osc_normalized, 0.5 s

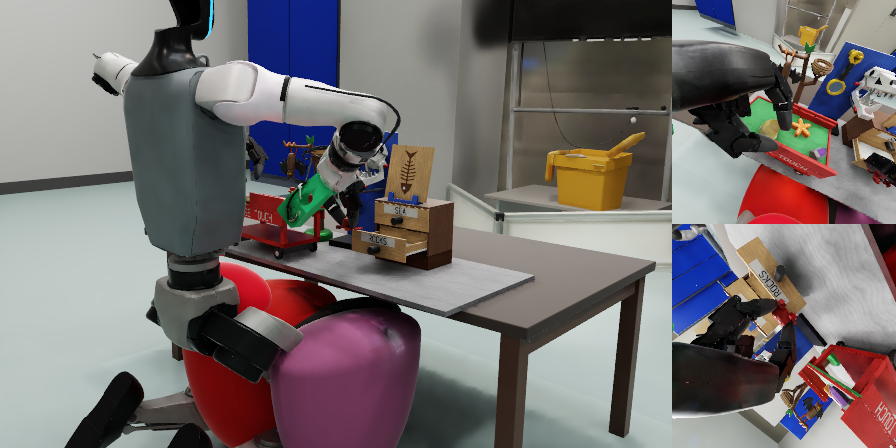R 305 -60 106, 59 -15 -80, 16 98 -6, 27, tips 4 68 132, 1 105 126, -42 41 60. L 240 173 173, 6 -52 -85, -98 14 -16, 20, tips 5 -72 129, 2 -100 124, -42 -40 59. Camera -521 -933 352, 66 72 -20, 74 -67 0

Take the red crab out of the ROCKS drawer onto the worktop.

[0.032, 0.227, -0.280, -0.008, -0.071, -0.137, 1.00, 0.000, 0.000, 0.000, 0.000, 0.000, 0.000, 0.000, 0.000, 0.000, 0.000, 0.000, 0.000, 0.000, 0.000, 0.000, 0.46, 0.000, 0.000, 0.000, 0.000, 0.000, 0.000, 0.000, 0.000, 0.000]
